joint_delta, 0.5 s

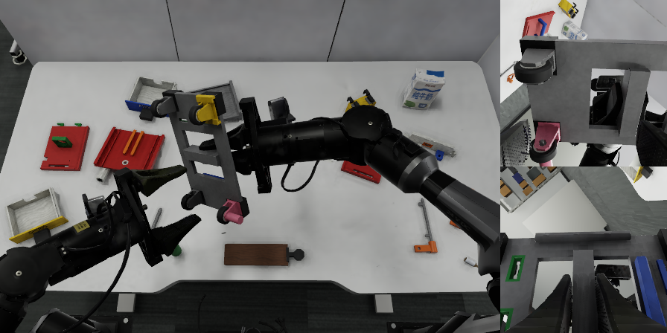R joints 36 93 -72 83 51 25, 254 79 322, 1 97 -26, -61 -20 -77, 16. L joints -22 39 -31 -68 32 -50, 188 117 310, 58 -77 -28, 63 20 75, 75. Camera -14 16 840, 43 1 -90, 2 -100 0

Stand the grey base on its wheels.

R498535516381394472484 L480463442556501514500
